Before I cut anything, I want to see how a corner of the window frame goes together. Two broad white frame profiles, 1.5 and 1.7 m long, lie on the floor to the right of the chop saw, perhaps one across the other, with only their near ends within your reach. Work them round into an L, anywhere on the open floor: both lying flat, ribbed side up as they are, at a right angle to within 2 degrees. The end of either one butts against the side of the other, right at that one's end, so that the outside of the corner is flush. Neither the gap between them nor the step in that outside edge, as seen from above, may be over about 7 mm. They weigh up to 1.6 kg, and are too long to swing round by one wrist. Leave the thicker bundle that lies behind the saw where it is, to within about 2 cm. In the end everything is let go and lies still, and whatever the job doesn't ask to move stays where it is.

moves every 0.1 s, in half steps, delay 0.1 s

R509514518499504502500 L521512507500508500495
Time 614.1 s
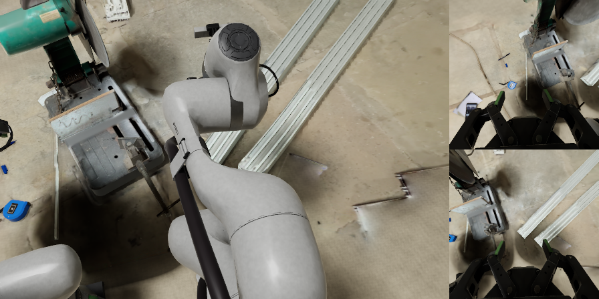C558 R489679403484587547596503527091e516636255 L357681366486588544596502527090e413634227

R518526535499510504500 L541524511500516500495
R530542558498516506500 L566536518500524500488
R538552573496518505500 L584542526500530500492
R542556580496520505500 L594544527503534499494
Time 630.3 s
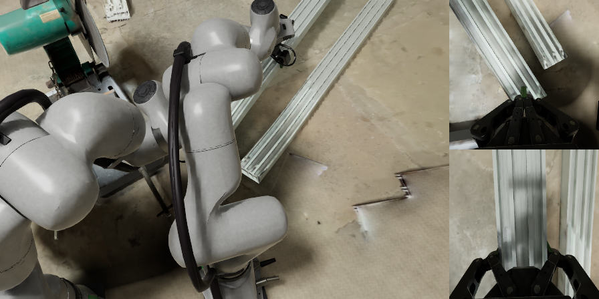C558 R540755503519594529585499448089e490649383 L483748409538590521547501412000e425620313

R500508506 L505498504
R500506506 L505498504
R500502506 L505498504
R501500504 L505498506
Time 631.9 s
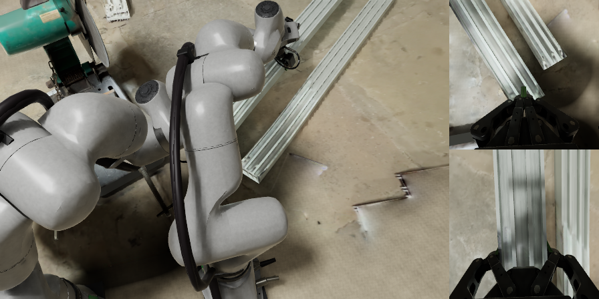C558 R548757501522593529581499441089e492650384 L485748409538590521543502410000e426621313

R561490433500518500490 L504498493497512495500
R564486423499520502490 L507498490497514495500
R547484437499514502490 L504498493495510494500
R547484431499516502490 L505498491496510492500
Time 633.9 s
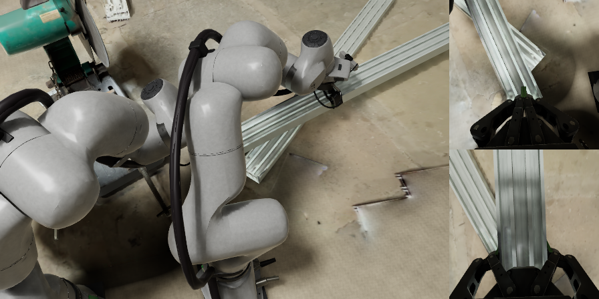C558 R590758458534593515549496413089e499639377 L493749401545589507515501401000e426621313

R526484410503516505490 L509494486496510492500
R530484403503518505490 L511492485496512492500
R522484417503514505490 L508492488498510493500
R523484413503516505490 L510492487498510493500
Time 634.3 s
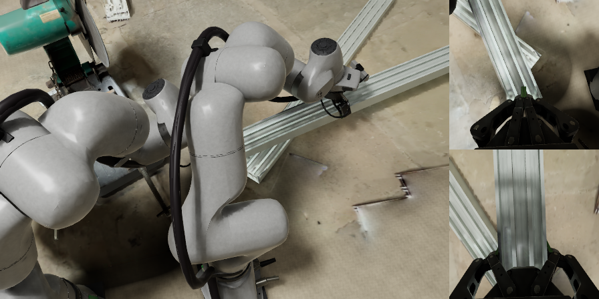C558 R596758447535593512541496409089e501637375 L495749399547588504509500400000e426621313

R522484408503516505490 L510492487498512493500
R525486401503518505490 L514494483498512493500
R516486415503514505490 L510492488498510493500
R515486411503516505490 L510492488498510493500
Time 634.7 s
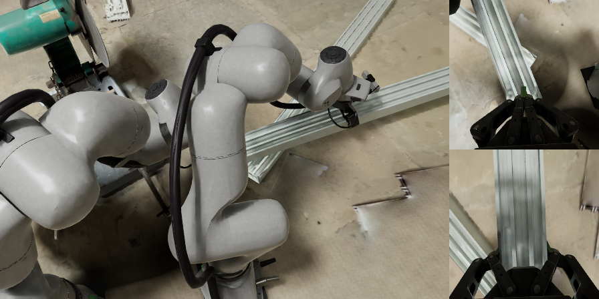C558 R602758436536593509534495406089e502635373 L497749396547588501504500400000e426621313

R514486408503516505490 L510492487498512493500
R516486400505518504490 L511492485498512493500
R510486415505514504490 L510492488497510495500
R509486411505516506490 L510492488497510495500
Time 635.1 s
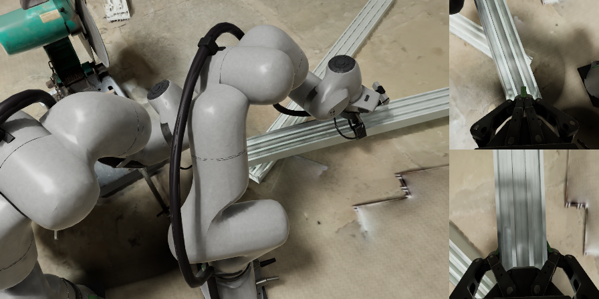C558 R607757425537593505526495404089e504633371 L499749394548588498498499400000e426621313

R510486409505516506490 L512492489497512495500
R510486400505518506490 L513492485497514495500
R503488415505514506490 L509492490499512496500
R500488412505516504490 L509494490499512496500
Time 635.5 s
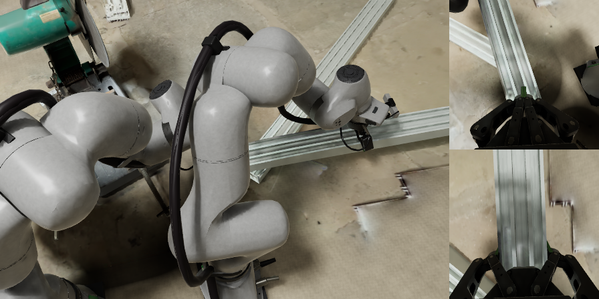C558 R611757413537593502518495402089e506631369 L501749391549587495493498400000e426621313

R499488408505516504490 L510494488499514496500
R500488399505518504490 L510494487499514496500
R496490417505516504490 L509494490499512496500
R494490412505516506490 L509494492499512496500
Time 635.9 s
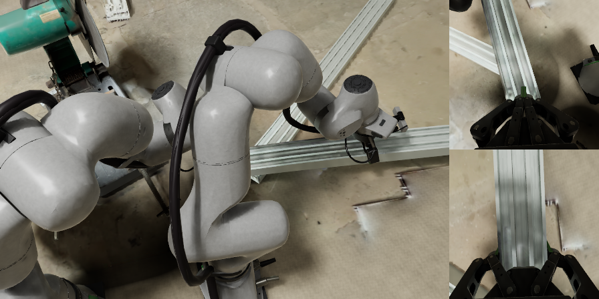C558 R615757401538592499509495401089e507629367 L503749389550587493488499401000e426621313

R493492410505516506490 L509494490499514496500
R493492401507518504490 L510494488497516497500
R490492419507516504490 L509494492499514497500
R487492414507516504490 L508494494499514497500
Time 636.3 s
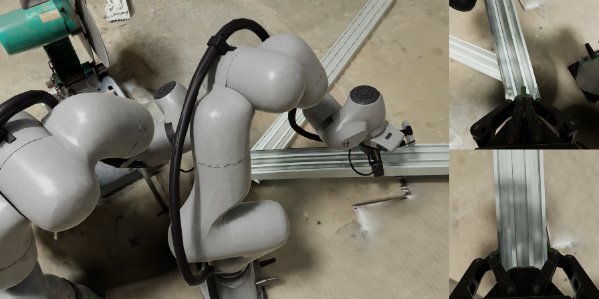C558 R617757389538592495500495400089e508627365 L504749387550586489482498402000e426621313

R484492409507518504490 L509494492499514496500
R485492401507520504490 L510496488497516495500
R481492419507516504490 L506496494499514497500
R478494418507516504490 L506496494499514497500
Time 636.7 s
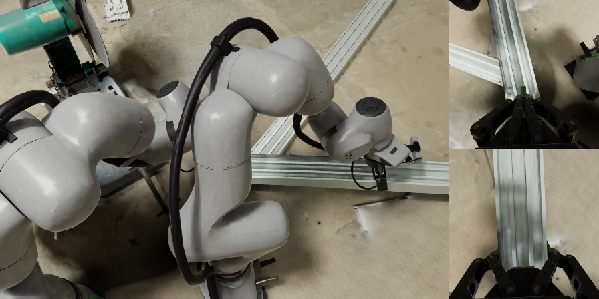C558 R618756377537592492491495401089e510625362 L506748384550586486476498403000e427621313

R474494416507518504490 L504496493499514497500
R472494408505518504490 L505496491497516497500
R471494424505516504490 L504498495499514497500
R467496423507516504490 L503498497499514497500
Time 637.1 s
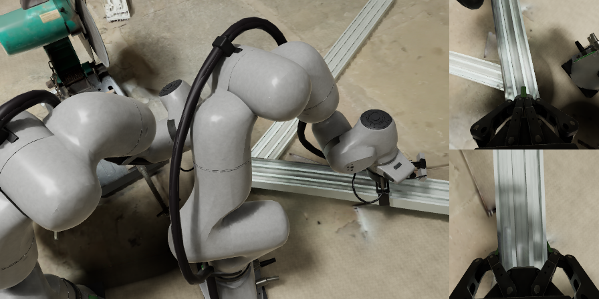C558 R618756364536593488481495402089e510623359 L507748383549585483470498405000e427621313

R464496420508518502490 L502498494499516496500
R461496410508520502490 L502498492497518495500
R462498427508516502490 L501498496499514497500
R456500426507518504490 L499498497499514497500
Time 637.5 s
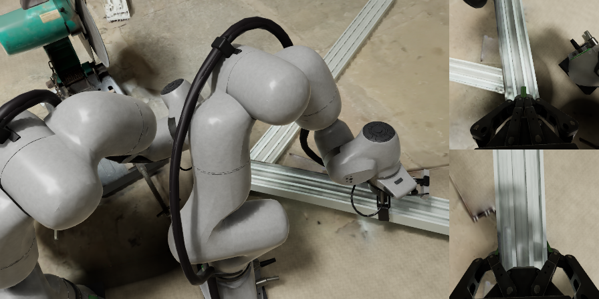C558 R616755352535592485472496404089e509621357 L507748381549585479463498407000e427622314

R452500424506518502490 L499496497499516497500
R450500417506520502490 L499496496497518497500
R454502433506516502490 L499496497497516497500
R451502430506516502490 L501496498499516496500
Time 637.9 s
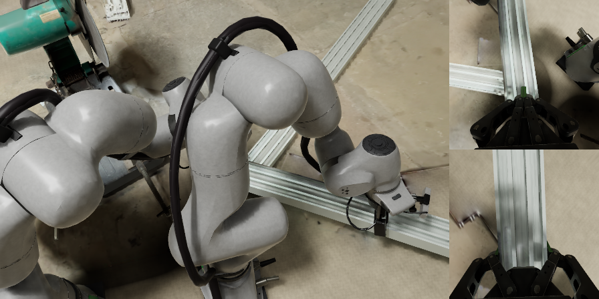C558 R612755341533593483462496407089e508620354 L507748380547585475457498410000e427622315

R447502427506518502490 L499496497499516496500
R443502420504520501490 L499496496499518496500
R449502434504516501490 L499496496497514497500
R447510433504516501490 L499504497497516497500
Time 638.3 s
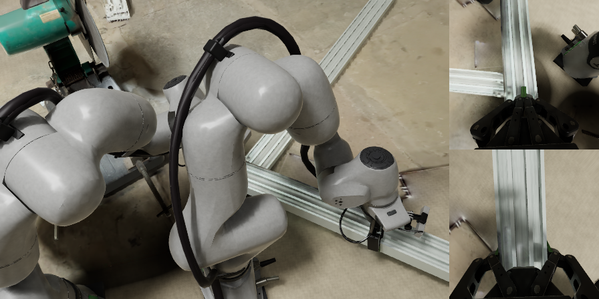C558 R606755330531593480453497412089e507618351 L506748379546584472451498413000e428623316

R446516431503516499490 L499512497497516497500
R442522423503518499490 L499518497499518497500
R452518439503514499490 L501514498499514497500e499512523
R461540450502510501490 L502534501499512497500e506518529
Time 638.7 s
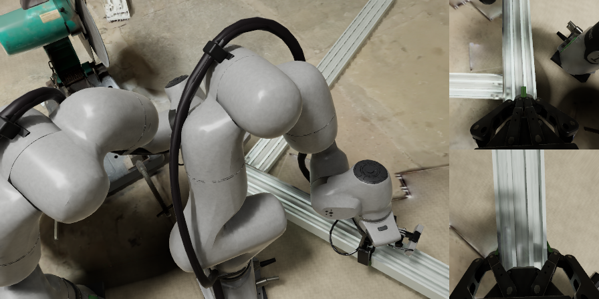C558 R600758321529593478445498417089e509617349 L506751378544584469446497416000e429624318

R468562461502508501490e589502471 L501552503499510496500
R477556472 L500548506501508496500
R485556481e589508471 L501546509
R492552487 L507542513503500499500
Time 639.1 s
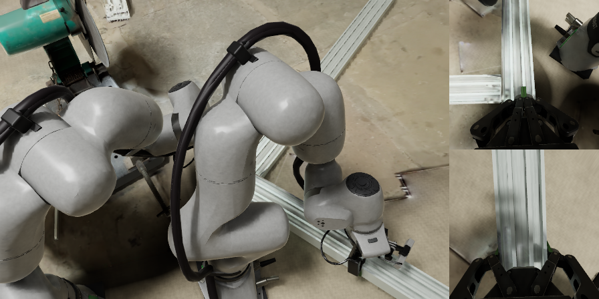C558 R596766317527593477442497419089e518618347 L505758377542584465442496419000e430627321

R496544492502498501490 L508534513
R498536493 L508526513
R496526492 L508520513504498495500
R492522491502498501490 L507516513504498495500
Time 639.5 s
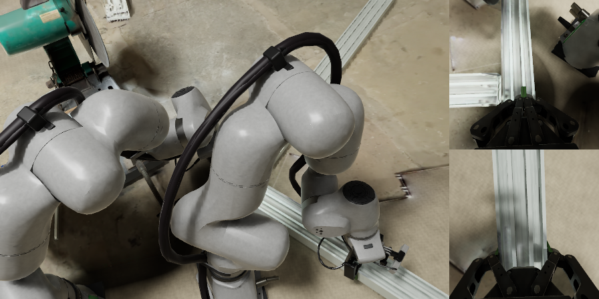C558 R597772317527594479442498419089e528620344 L505763377541584465442495419000e432630323

R491516489 L503488518504498495500
R489508488 L500462521
R488502486 L491448543
R488500486 L482444557
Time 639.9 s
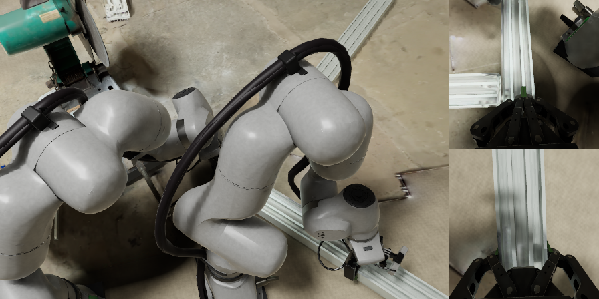C558 R598774318528594480441500419089e531621343 L506763378542584466442496419000e433630324

R482502484 L473442567
R478504483496498505490 L472442569
R476504482496498505490 L478450556
R478504483496498505490 L485456548
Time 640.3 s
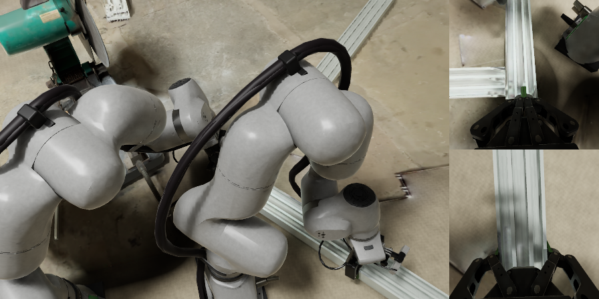C558 R598774317528594480441500419089e532621343 L503760385542584467442497419000e431630325

R479504485 L489460543
R486502491 L489464541
R490502499 L488466540
R495502503 L488468540
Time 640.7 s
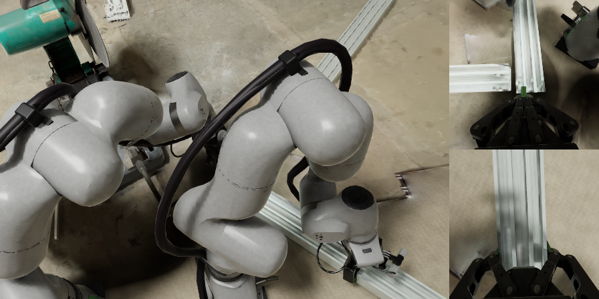C558 R596774315527594479442498418089e531621343 L502758388543584467441497419000e430630326

R496502505 L488468540
R499500504 L488466540
L489468536
L490470531
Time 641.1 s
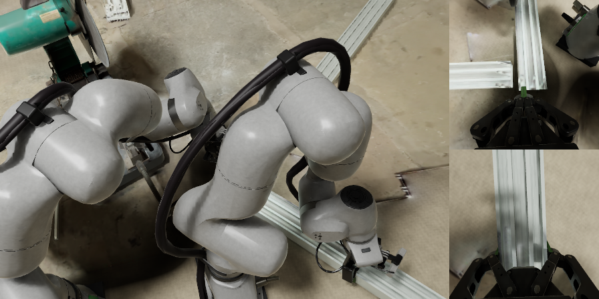C558 R595774316527594478442498419089e531621343 L501757391543584466441497419000e430631327

L494470525
L495472522
L495472522
L494474519
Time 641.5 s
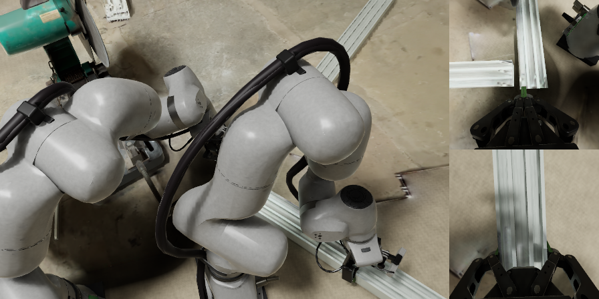C558 R595774316527594478442498419089e531621343 L501756392543584467442498419000e430631327

L495480511
L497486503
L499492497
L500494494
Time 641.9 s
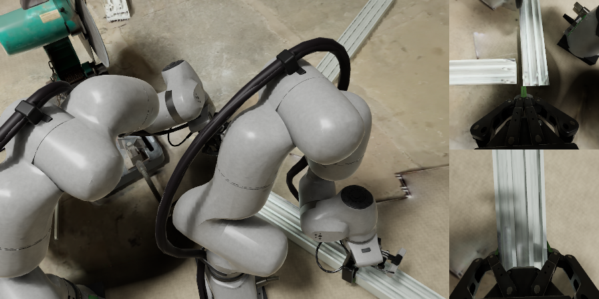C558 R595774316526594478442497419089e531620343 L500754395543584467442498418000e429631328

L500496494
L500498494
L498500493
L498500493
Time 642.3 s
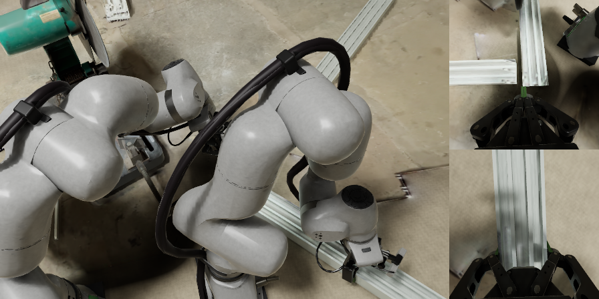C558 R595774316526594479442498419089e531620343 L500753394544584467442498418000e429631327

L497502495
L499500496
hold
hold
hold
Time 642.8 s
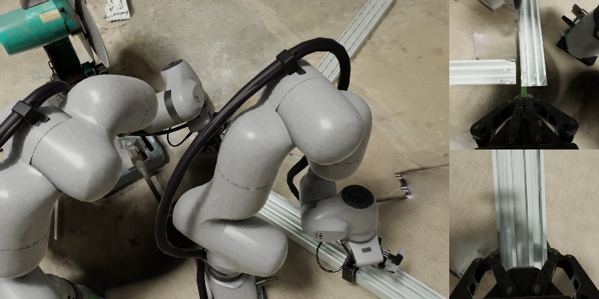C558 R595774316526594479442498419089e531620343 L500753394544584467442497418000e429630327

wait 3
R508500502
R513498506498504499490
R513498506
R515500507
R518502503
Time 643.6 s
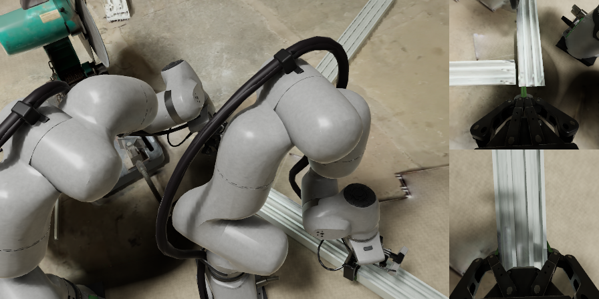C558 R597774317526594479441498419089e530620343 L500753394544584467442498418000e429630327

R515504498
R519504500496500499490
R521506500
R521506500
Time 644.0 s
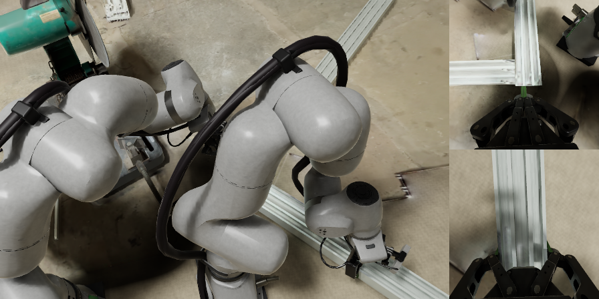C558 R598773318526594480441499419089e530620344 L500753394544584467442498418000e429630327

R518506497
R518506497
R518506497
R517504499
R517504499
R515504498
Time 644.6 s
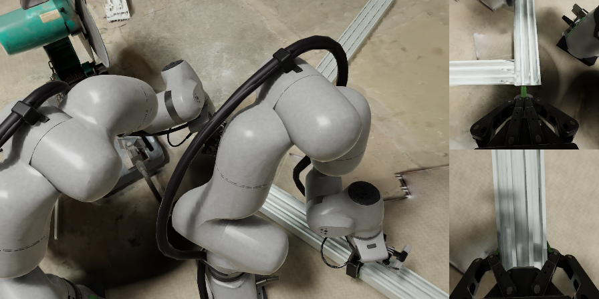C558 R599774318525594479441498419089e530621345 L500753394543584467442498418000e429630327

R513504500
R510502501
R505500504
R503500505
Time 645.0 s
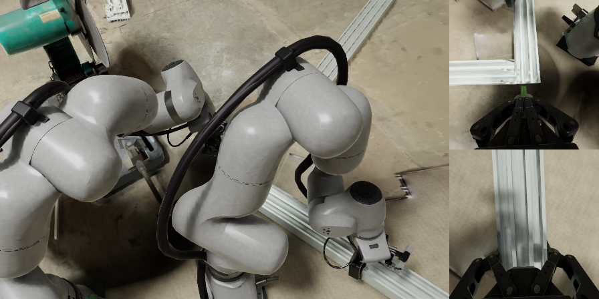C558 R600774317526594477441497419089e531622346 L500753394543584467442498418000e429630327

R500498506
R500498506
R500498506
R500498506
R500498506
R500498506
R498498506
R498498506
R498498506
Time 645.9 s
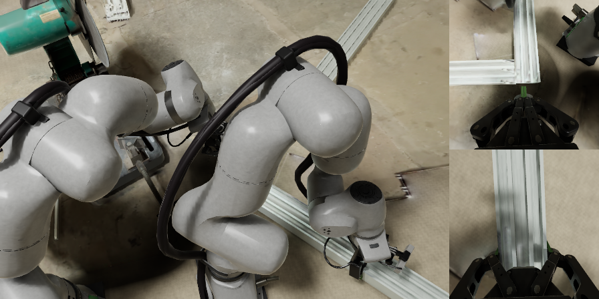C558 R601774318526594477441497419089e531622347 L500753394543584467442498418000e429630327

R497498503
R497500503
R497500503
R497500503
R496500501
R496504499
R498506499
R497508497502500501514 L500498500500500500514
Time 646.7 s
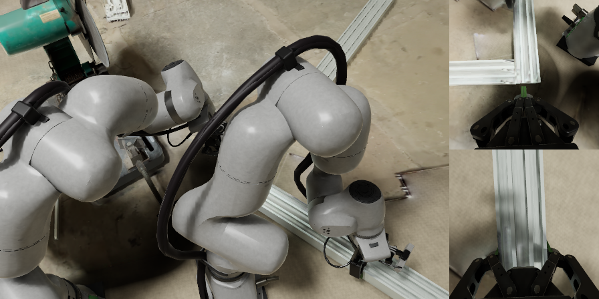C558 R601774318527594477441498419089e531622347 L500753394543584467442498418000e429630327

R497508497 L500494500500500500506
R497504497 L500490500500500500511
R497500497 L500486500
R495488496501496504500 L500480500500500500519
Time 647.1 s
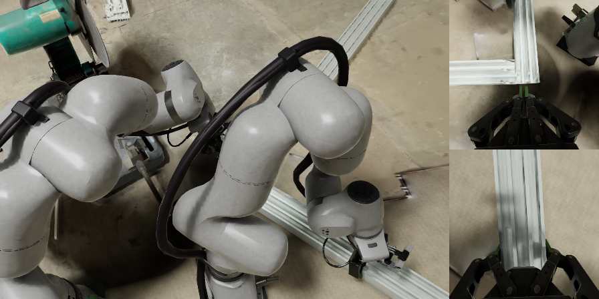C558 R601774318528593478440499420091e531622347 L500753394543584467442498418014e429630327

R495478496501496504500 L500472500500500500513
R495462496500496506500 L500462500500500500529
R490454497502496507500 L500456500500500500519
R487440500502494507500 L499452497497500501536
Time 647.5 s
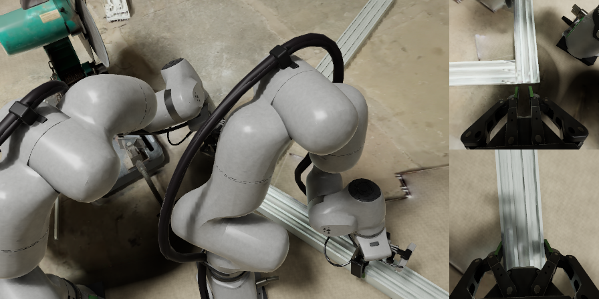C558 R603770318529593477439499420091e526621348 L500751395544584468442499419036e428629326

R483432501501494509500 L497452495496500501527
R478426497503494511500 L496456492496498501533
R473428492501494511500 L496462492496498501523
R475432486499494510500e388498524 L496468492495498503513
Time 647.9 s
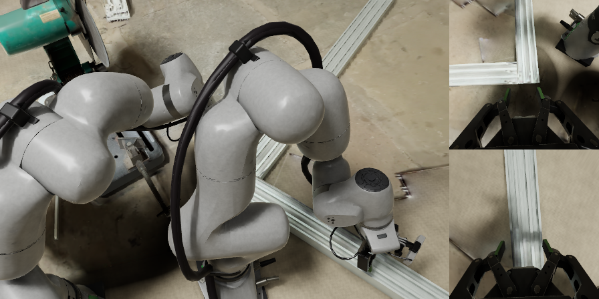C558 R603758320529593479440501420091e512618349 L501746395544584469442500419075e427628325

R479442479498496508500 L495474490
R486448477494496506500 L495476490495500503511
R489454474492494504500 L495478490496500501512
R491460474492494504500 L496478492496500501510
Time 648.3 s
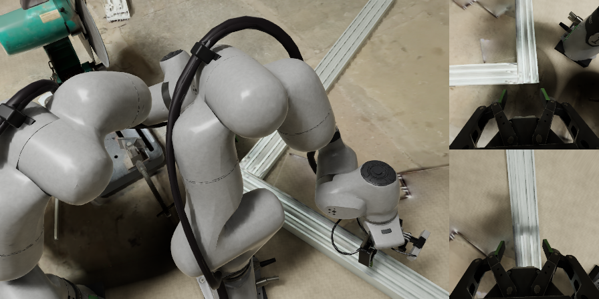C558 R602751321528594480440501420091e501617350 L501744395544584469442500419090e426627324

R493466475494494505500 L494480492
R493470477494496505500 L494480492
R492472479496496505500e458522533 L494480492
R493472481496494505500 L495480490
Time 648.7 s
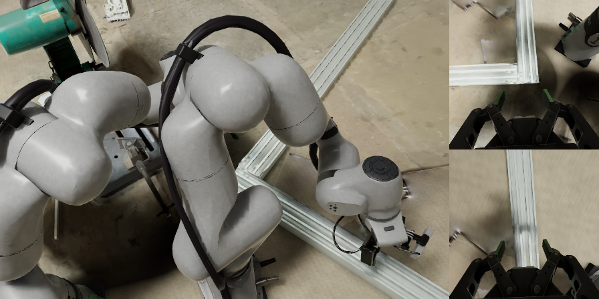C558 R601747320528594479440500420091e495618352 L501744395544584469442500419090e426626324

R495470484497494503500 L497480491
R498474485497494503500 L497482491
R498480487497494503500 L494484492
R498486487499494504500 L494484492
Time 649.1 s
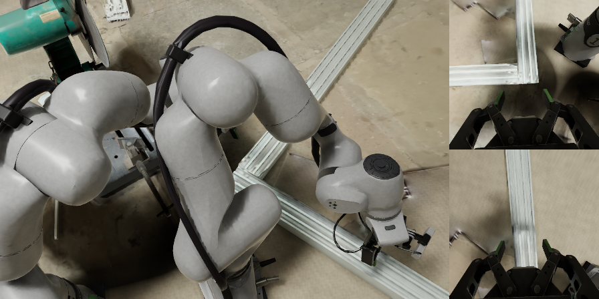C558 R601745319528594478440499420091e492620354 L501743395544584469442500419090e426626323

R497488489499494504500 L494484492
R497490489499494504500 L496486492
R497492489499494504500 L499490496
R499492491499494504500 L501496498
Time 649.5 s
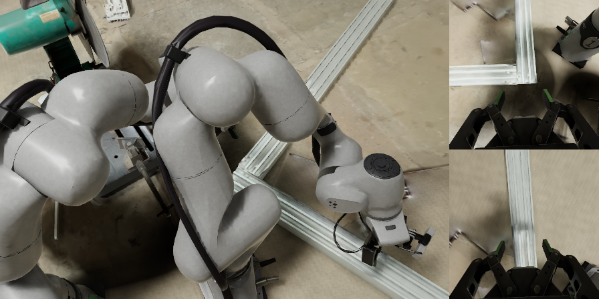C558 R601744319527594478440499420091e490620355 L500741394543584467442498419090e425626323

R499494496
R501496498
hold
hold
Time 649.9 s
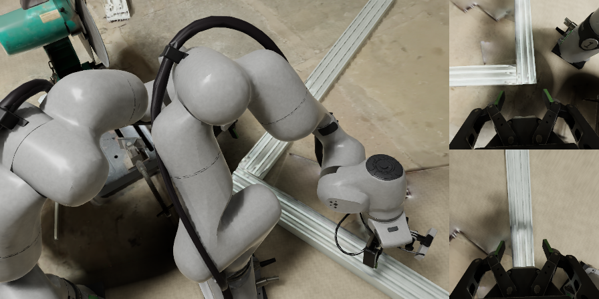C558 R601743318527594478442498419091e490621356 L500741394543584467442498418090e425625323

hold
hold
hold
hold
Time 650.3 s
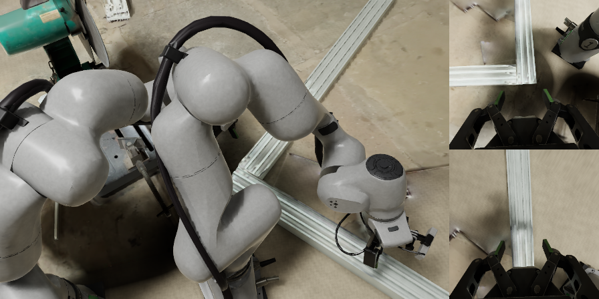C558 R601743318527594478442498419091e490621356 L500741394543584467442498418090e425625323

hold
hold
hold
hold
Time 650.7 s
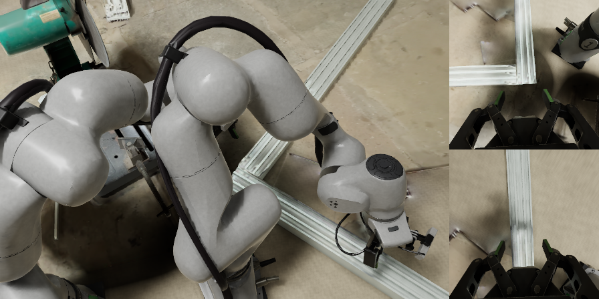C558 R601743318527594478442498419091e490621356 L500741394543584467442498418090e425625323

hold
hold
hold
hold
